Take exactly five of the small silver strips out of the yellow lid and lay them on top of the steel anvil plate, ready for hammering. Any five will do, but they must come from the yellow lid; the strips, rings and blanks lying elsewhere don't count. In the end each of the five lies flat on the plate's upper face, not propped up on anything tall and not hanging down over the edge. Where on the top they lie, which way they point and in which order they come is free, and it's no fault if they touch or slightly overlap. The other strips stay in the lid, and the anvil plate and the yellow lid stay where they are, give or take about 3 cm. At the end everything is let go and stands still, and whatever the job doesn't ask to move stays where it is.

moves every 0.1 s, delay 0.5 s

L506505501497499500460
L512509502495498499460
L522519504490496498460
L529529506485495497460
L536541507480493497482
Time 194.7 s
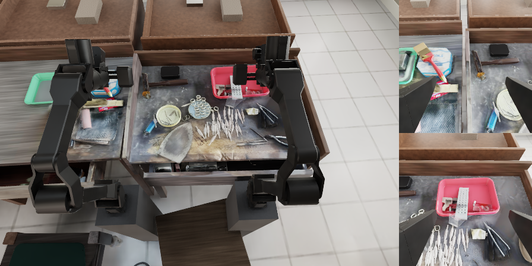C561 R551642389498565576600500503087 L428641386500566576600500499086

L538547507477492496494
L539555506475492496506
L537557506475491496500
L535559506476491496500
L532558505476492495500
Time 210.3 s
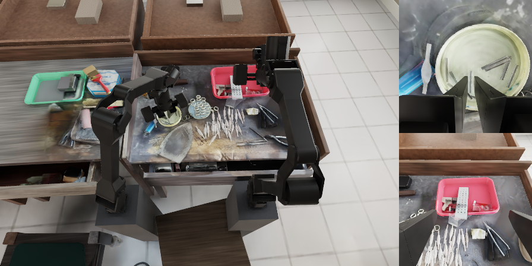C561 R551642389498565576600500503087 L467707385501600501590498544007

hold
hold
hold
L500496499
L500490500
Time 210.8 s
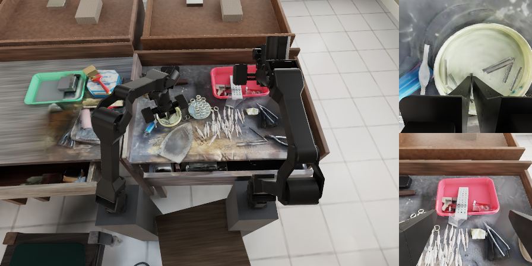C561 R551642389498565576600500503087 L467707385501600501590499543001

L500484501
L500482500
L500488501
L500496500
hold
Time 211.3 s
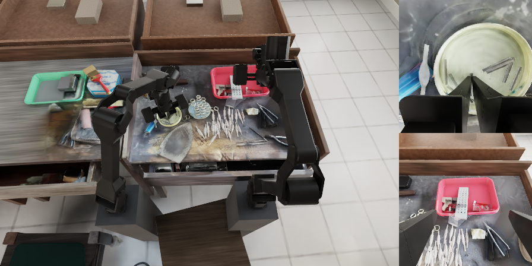C561 R551642389498565576600500503087 L467706385500600500590499543001

hold
hold
hold
hold
L506497489501508500499
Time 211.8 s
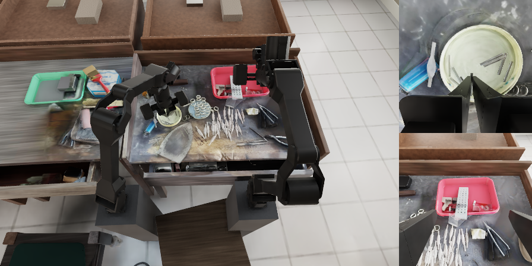C561 R551642389498565576600500503087 L467702385500600500590500543001

L512495477501517500499
L520498460500528500499
L525500450500534500499
L519510459500530501499
L511520475500523501499
L504514491500511500514
L501505497500504500513
L500500500500500500511
hold
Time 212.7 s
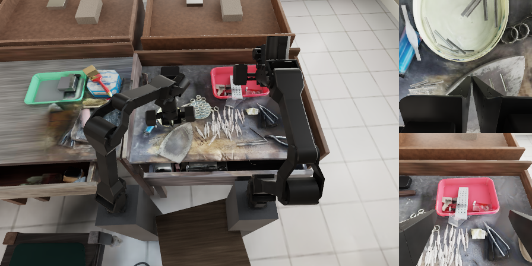C561 R551642389498565576600500503087 L477701366501600500600499500001

hold
hold
L499493504500505500500
L498484507500510500500
L494484527501518501500
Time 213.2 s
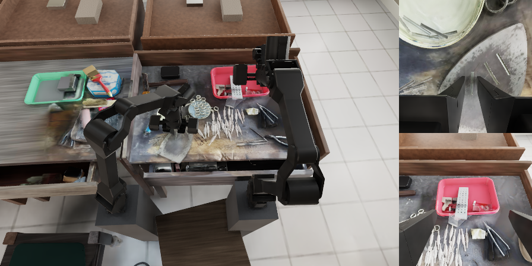C561 R551642389498565576600500503087 L478705364501600500600499490014

L490489542501524501500
L488498550501526501500
L488504550501527501500
L491507539500521501500
L493505528500515501500
L497503513500507501500
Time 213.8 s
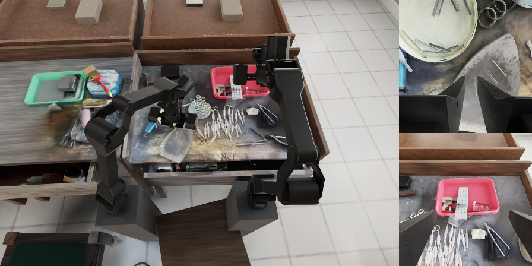C561 R551642389498565576600500503087 L476700374501600500595499469014

L498501504
hold
hold
hold
hold
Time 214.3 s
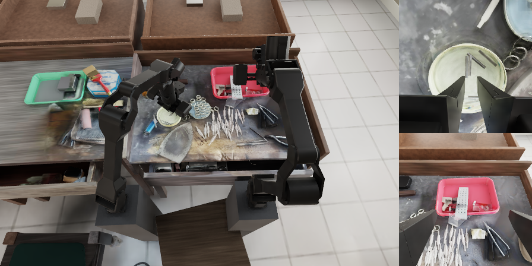C561 R551642389498565576600500503087 L472702390500600500580500440014

L500505501
L499508501
L500511501
L500511500
L499509499
L500506500
L500504501
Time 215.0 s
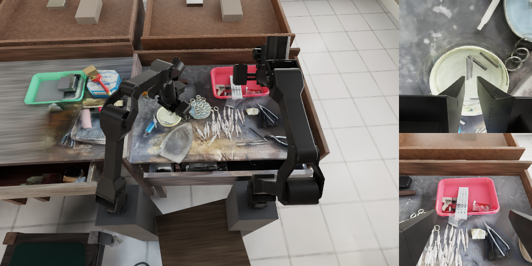C561 R551642389498565576600500503087 L472704390500600500580500440014

L500502500
L500501500500500500485
L500501499500500500485
L500501500500500500494
L500501500500500500495
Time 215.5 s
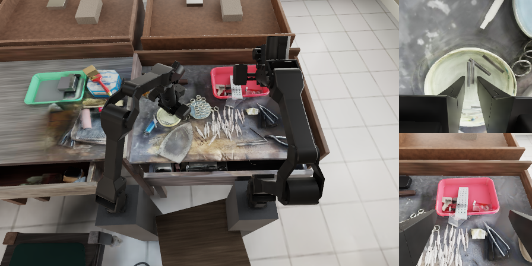C561 R551642389498565576600500503087 L472707390500600499580500440014

L500501500500500500495
L500496499
L500491500
L500485501
L501482500
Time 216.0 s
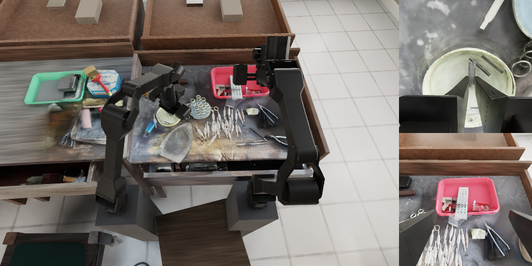C561 R551642389498565576600500503087 L472707390500600500580500440005

L501487501
L500495500
hold
hold
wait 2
L500498493
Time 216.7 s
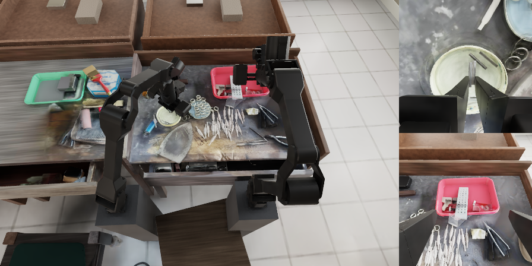C561 R551642389498565576600500503087 L472702390500600499580500440005

L500497485
L500497469
L499496459
L499498450
L499499446
L500505449
L500509454
L499513470
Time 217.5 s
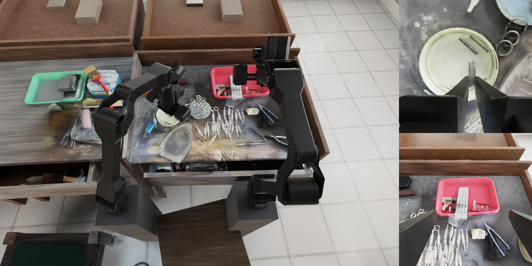C561 R551642389498565576600500503087 L472700379500600500580500440005

L499515484500500499495
L500510495500500499514
L501503498500501499507
L501500500500500500505
L500500500500500500494
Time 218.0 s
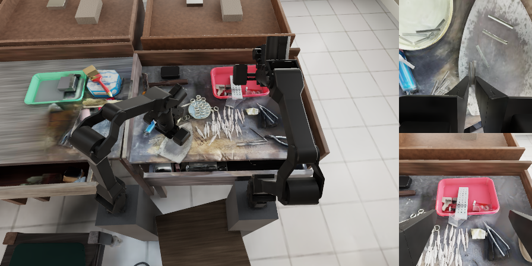C561 R551642389498565576600500503087 L472703356499600500580500440005

hold
hold
hold
hold
hold
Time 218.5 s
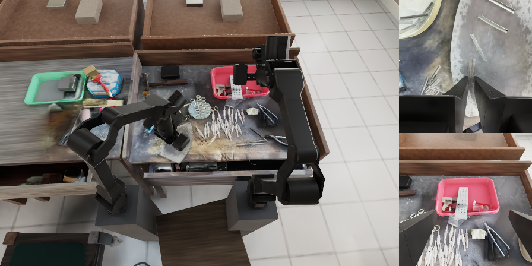C561 R551642389498565576600500503087 L471705355500600500580500440011

hold
L500492500502500499500
L500485499504500497500
L497472495507500495539
L493464491509500493539
L489462485511500492524
L487466481510500492500
L488475484508500494500
L491483487506500496500
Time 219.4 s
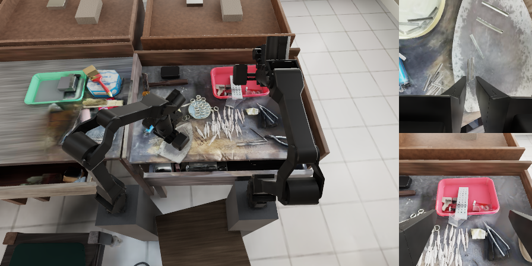C561 R551642389498565576600500503087 L471699355504600506580500440025

L495492493503500498500
L498497498
hold
hold
hold
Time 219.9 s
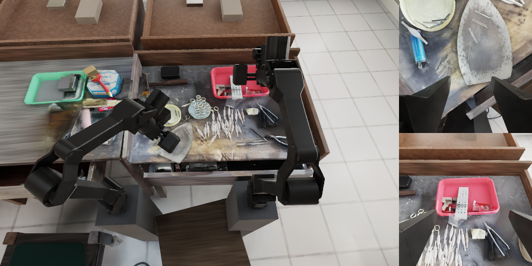C561 R551642389498565576600500503087 L466683347515597521580500440050

hold
hold
hold
hold
hold
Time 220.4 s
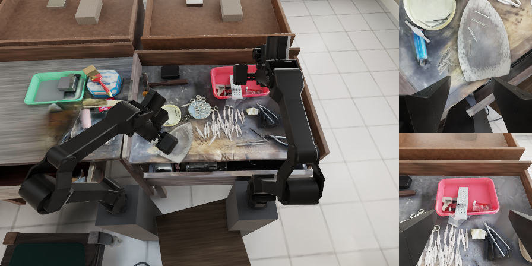C561 R551642389498565576600500503087 L466683347516596521580500440050

hold
hold
hold
hold
hold
